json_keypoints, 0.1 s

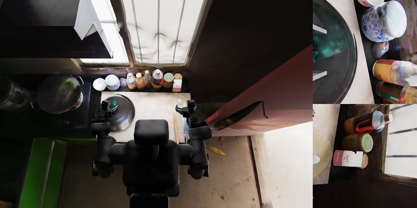R 359 -227 260, 80 12 -58, 14 -99 0, 107. L 380 335 95, 70 -19 -69, -26 -96 0, 59. Camera -3 -21 1403, 30 0 -95, 1 -100 0
{"right": {"points": [262.6, -241.5, 329.5, 350.0, -164.5, 260.0, 368.2, -289.8, 259.5]}, "left": {"points": [296.5, 357.5, 178.4, 369.8, 296.6, 95.3, 390.7, 373.2, 95.5]}}

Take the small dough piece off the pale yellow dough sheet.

{"left": {"points": [289.7, 358.3, 197.0, 362.6, 296.9, 113.8, 383.7, 374.0, 113.8]}}
